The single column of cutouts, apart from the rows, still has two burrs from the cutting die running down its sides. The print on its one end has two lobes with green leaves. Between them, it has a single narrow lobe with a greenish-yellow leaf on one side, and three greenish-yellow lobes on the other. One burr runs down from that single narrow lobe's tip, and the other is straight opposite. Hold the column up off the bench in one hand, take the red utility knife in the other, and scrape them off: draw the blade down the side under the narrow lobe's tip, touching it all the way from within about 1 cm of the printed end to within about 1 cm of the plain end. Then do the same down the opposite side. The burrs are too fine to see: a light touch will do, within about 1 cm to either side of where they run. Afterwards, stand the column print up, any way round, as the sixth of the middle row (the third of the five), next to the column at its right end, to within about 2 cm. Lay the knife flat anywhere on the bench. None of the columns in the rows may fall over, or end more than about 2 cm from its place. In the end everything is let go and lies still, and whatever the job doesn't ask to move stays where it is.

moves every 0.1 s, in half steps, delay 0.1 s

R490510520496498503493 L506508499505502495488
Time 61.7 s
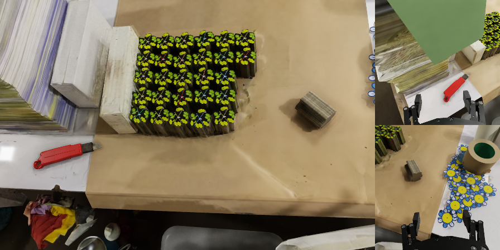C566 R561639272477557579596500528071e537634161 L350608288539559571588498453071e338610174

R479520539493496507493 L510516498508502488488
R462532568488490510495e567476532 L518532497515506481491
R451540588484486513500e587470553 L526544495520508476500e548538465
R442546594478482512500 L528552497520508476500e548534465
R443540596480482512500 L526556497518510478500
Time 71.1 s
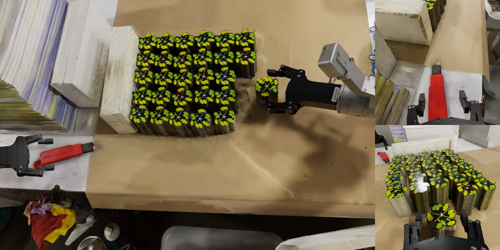C566 R501662326409521535535500594064e570600236 L377666300580557517520500402059e321601215

hold
R500484500497508494500
R502468500496518489500
R508456500492538479500
R512458498488554470500
R509462492487558472500
R505468493485560476500
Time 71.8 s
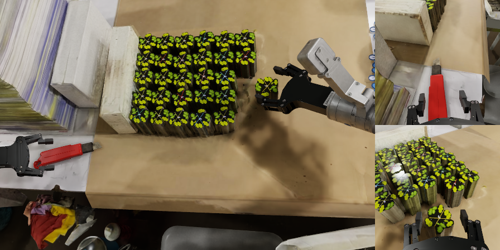C566 R503658327434544561567499574064e574595222 L377666300580557517520500402059e321601215

R499480492482556481500
R492484491481552485500
R493490493478550490500
R486492492476546492500
R485492495474544493500e486506578
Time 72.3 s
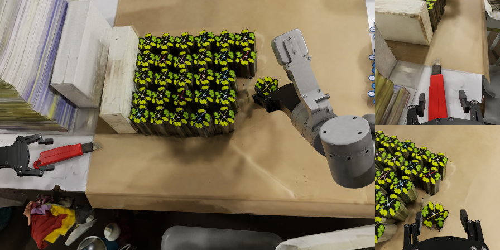C566 R506657325477565572595500530064e574593222 L377666300580557517520500402059e321601215

R483492497470544493500e477508596
R480506493471538497500
R481504497475530499500
R488498502484522499500
R491492506490514500500
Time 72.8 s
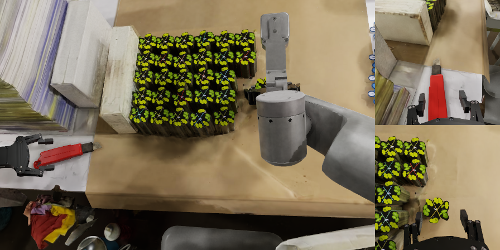C566 R504657324501582558600500497064e569593239 L377666300580557517520500402059e321601215

R497496505496506499500
R499494506
R500496502
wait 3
R499504504500502500500 L500508502499500504500
R498512509 L500516502498500509500
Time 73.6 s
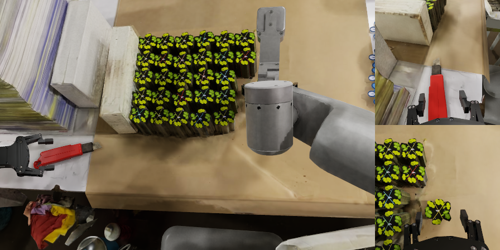C566 R503657325504583556600500494064e567592244 L376667300580558517521500402059e320601216

R496524513498506500500 L499530504497502517500
R495534515496510501500 L499540504496502523500
R496530509496506501500 L500532502495500515500
R496524503 L502520500497500507500
R500514500500500500460 L500512500498500502460
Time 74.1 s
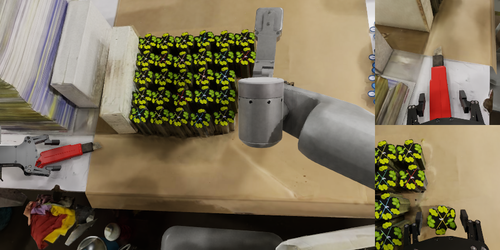C566 R502662328506583555599500489064e565594247 L376674301572568515521500402059e320599218

R500508498500500500460 L500504500498500502460
R500504498500500500460 L500500500500500500460
R500504498498500500460 L500500500500502500463
R502504498498500500460 L500500500500502500463
R502504498498500500460 L500500500500500500463
